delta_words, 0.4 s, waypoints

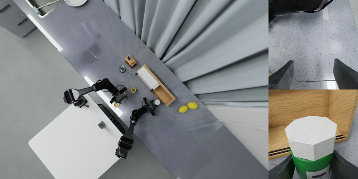R 184 1266 10, 82 33 47, 49 3 -87, 44. L -88 1187 30, 49 71 -51, -72 0 -69, 55. Camera 1299, 0 100 10, 100 0 0

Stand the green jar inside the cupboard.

R right 8 up 27 near 3 tipaway 1 cw 3 tipright 5 close 44 L right 0 tipaway 0 close 1
